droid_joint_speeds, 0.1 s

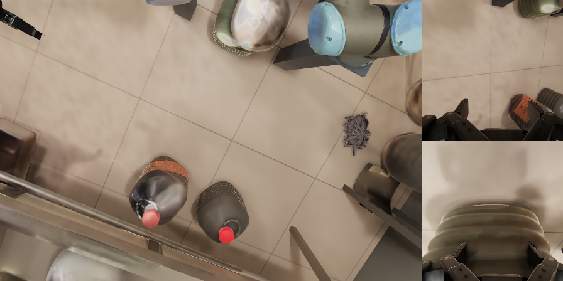R joints 114 13 87 -154 -76 199, 167 -9 122, -62 0 -79, 1 -100 0, 88. L joints 206 -59 114 -129 -71 -65, -402 621 637, -18 -41 -89, 1 -91 42, 87. Camera -314 85 1531, -18 -14 -97, 43 -90 5

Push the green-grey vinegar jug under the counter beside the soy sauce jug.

[0.02, 0.01, 0.02, -0.04, 0.02, 0.03, 0.00, 0.00, 0.00, 0.00, 0.00, 0.00, 0.00, 0.01]
